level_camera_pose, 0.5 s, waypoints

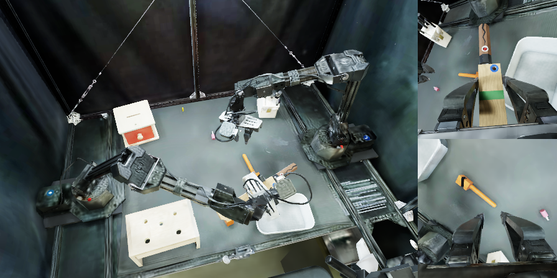R 118 769 585, 10 97 -22, -84 20 50, 29. L 189 779 399, 47 59 65, 49 44 -75, 42. Camera 905, -1 79 61, 100 1 0
R529692396510597478416520550029 L547695350547559565549544425042

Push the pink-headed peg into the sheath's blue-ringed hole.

R517699408509599512404505528028 L547696351547560565550543425025
